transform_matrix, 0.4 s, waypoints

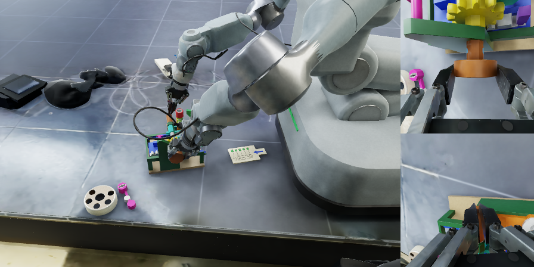R 471 -137 115, 32 6 -95, -93 -16 -32, 6. L 437 96 103, 36 -35 -87, -93 -16 -33, 48. Camera 368 863 873, -1 -76 -65, -100 2 0
right matrix: 0.166 -0.934 0.316 0.471 -0.986 -0.157 0.055 -0.137 -0.002 -0.321 -0.947 0.115; gripper: 0.006
left matrix: 0.025 -0.932 0.363 0.437 -0.924 -0.159 -0.346 0.096 0.381 -0.327 -0.865 0.103; gripper: 0.048

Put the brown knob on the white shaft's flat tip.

right matrix: 0.165 -0.934 0.317 0.472 -0.986 -0.156 0.053 -0.137 0.000 -0.321 -0.947 0.115
left matrix: 0.026 -0.932 0.362 0.438 -0.925 -0.159 -0.344 0.095 0.378 -0.326 -0.866 0.101; gripper: 0.060
